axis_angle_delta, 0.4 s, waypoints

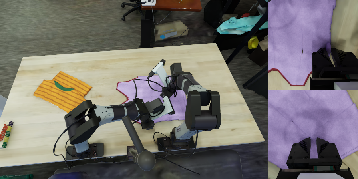R 300 -241 15, 21 16 -96, 72 -69 5, 16. L 122 -114 22, 4 -23 -97, -99 -13 -1, 11. Camera -112 -20 851, 48 -3 -87, -8 -100 -1

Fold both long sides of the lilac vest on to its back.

right position: 0.1 -2.0 2.9; rotation: 0.35 0.08 -0.93 8.6; gripper: 3.3
left position: 0.0 0.0 0.0; rotation: -0.79 0.28 -0.54 0.8; gripper: 0.0
